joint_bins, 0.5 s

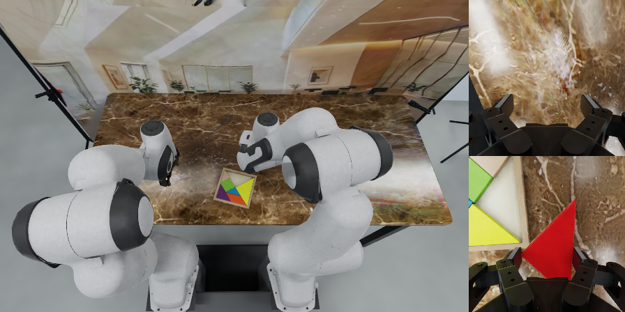R joints 1 8 13 -151 -4 159 -98, 414 -112 68, 0 0 -100, 95 -33 0, 64. L joints -13 -17 18 -167 11 150 -124, 340 243 123, 0 0 -100, 97 -26 0, 85. Camera -139 9 1144, 48 -1 -88, -1 -100 1

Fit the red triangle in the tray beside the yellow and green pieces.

145 130 138 122 121 136 152 71 128 128 128 128 128 128 128 254
